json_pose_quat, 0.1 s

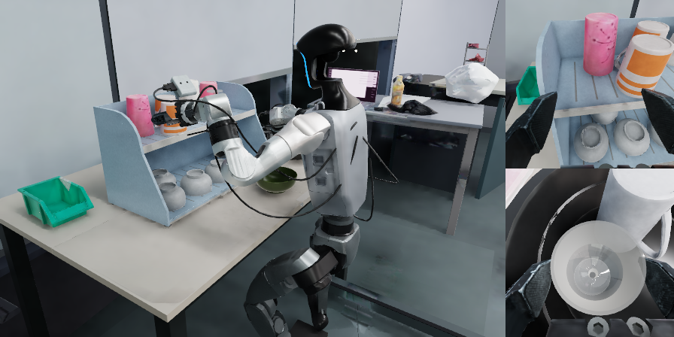R 363 -390 69, 34 -65 -67, -88 -48 2, 83. L 354 229 287, 95 -16 -27, -16 -99 0, 83. Camera -343 922 528, 49 -78 -37, -85 -53 0
{"right": {"position": [0.363, -0.390, 0.069], "rotation": [0.214, 0.790, -0.462, 0.343], "gripper": 0.083}, "left": {"position": [0.354, 0.229, 0.287], "rotation": [0.049, 0.793, -0.065, 0.604], "gripper": 0.083}}

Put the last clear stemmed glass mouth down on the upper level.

{"right": {"position": [0.365, -0.391, 0.068], "rotation": [0.212, 0.791, -0.462, 0.341], "gripper": 0.042}, "left": {"rotation": [0.048, 0.793, -0.065, 0.603], "gripper": 0.084}}
